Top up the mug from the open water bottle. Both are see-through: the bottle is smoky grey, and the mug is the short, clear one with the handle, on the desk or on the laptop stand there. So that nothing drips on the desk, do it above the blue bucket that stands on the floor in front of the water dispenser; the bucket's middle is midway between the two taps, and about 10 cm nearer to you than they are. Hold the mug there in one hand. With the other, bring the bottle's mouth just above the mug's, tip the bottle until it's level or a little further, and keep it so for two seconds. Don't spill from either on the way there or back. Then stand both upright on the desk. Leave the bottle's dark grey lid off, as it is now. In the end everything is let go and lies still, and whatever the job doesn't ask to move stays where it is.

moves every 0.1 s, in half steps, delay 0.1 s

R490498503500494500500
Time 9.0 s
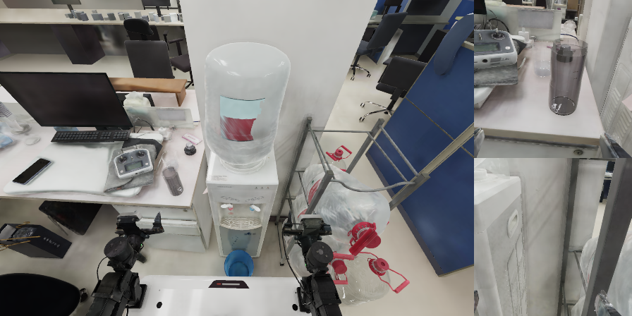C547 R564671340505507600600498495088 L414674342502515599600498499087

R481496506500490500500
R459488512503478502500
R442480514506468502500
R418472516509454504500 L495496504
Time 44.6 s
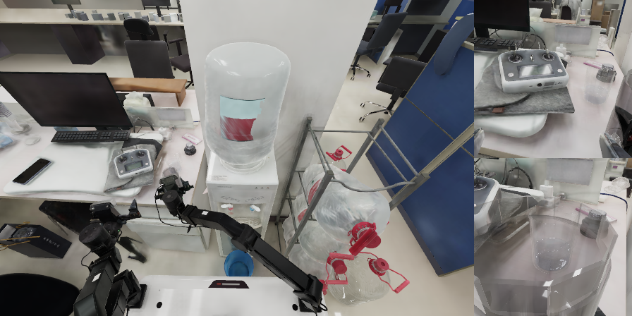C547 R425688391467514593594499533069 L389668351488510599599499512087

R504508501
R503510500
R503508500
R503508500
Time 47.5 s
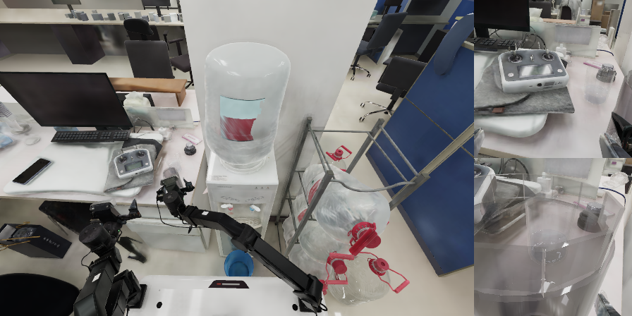C547 R426691391468516593594497533087 L389668351488510599599499512087

R504486485
R509484467
R515484454
R521480446
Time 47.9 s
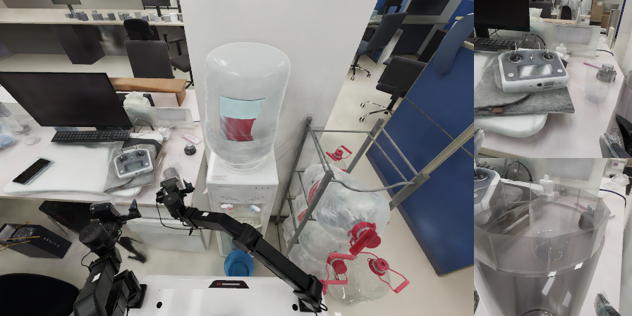C547 R428689384467516593594497534087 L389668351488510599599499512087

R522476447
R521478456
R516484465
R516488472
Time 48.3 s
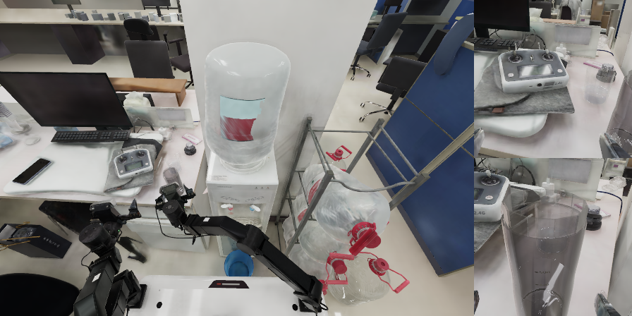C547 R430685376466515593594498534087 L389668351488510599599499512087

R514490478
R512490481
R509492484
R507496488
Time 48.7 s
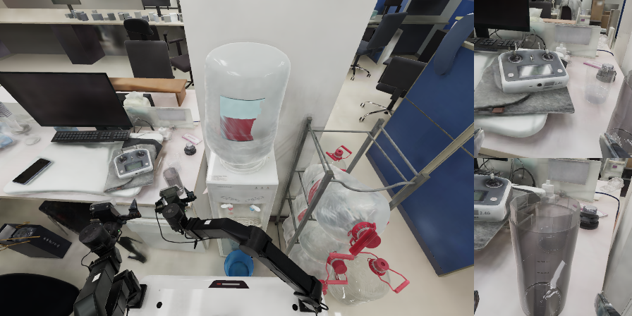C547 R432683372467515593594498534087 L389668351488510599599499512087

R507496490
R508494489
R510494487
R507494490
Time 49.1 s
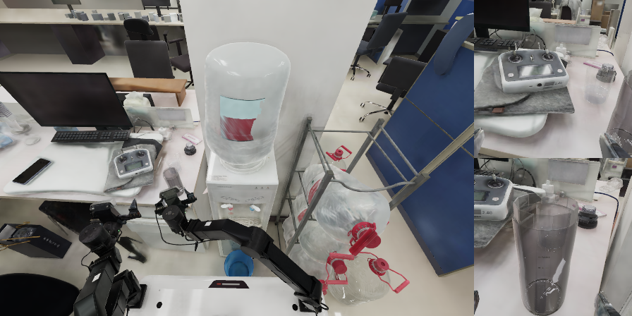C547 R433682370467515593594498534087 L389668351488510599599499512087

R504498495
R506500499
R504502501
R504500501
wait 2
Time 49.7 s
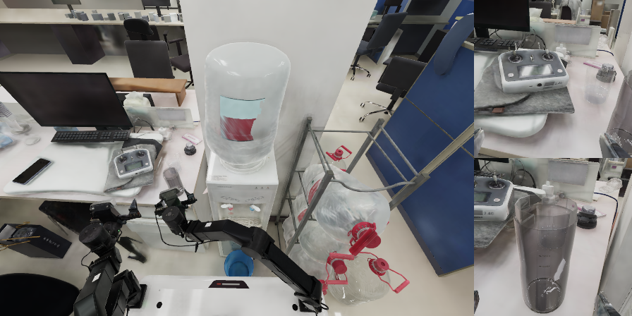C547 R433682370467515593594498534087 L389668351488510599599499512087

hold
hold
hold
hold
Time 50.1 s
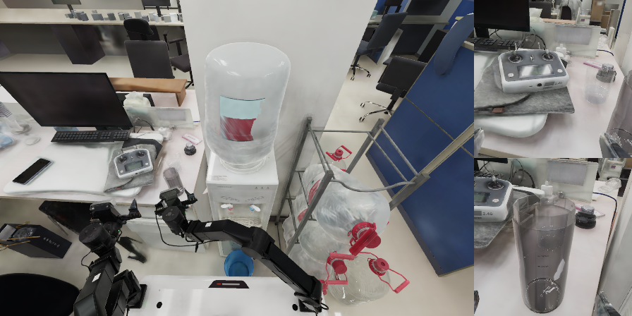C547 R433682370467515593594498533087 L389668351488510599599499512087

hold
hold
hold
hold
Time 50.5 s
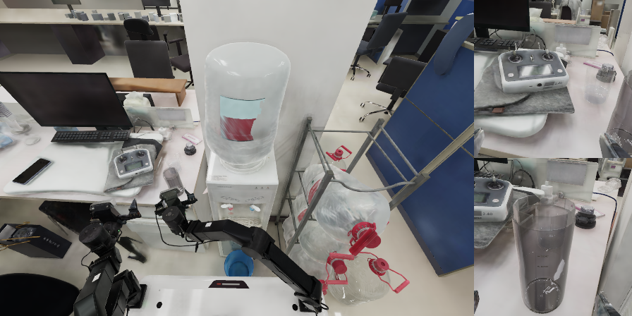C547 R433682370467515593594498533087 L389668351488510599599499512087

hold
hold
hold
hold
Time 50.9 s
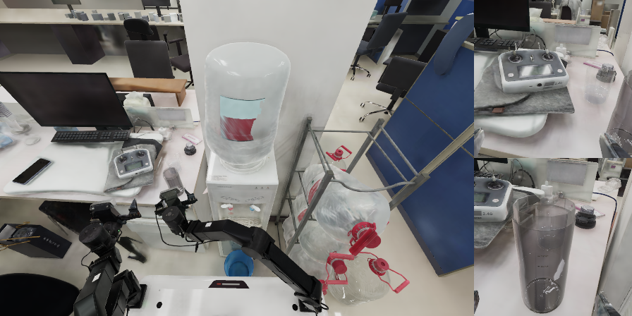C547 R433682370467515593594498533087 L389668351488510599599499512087

done
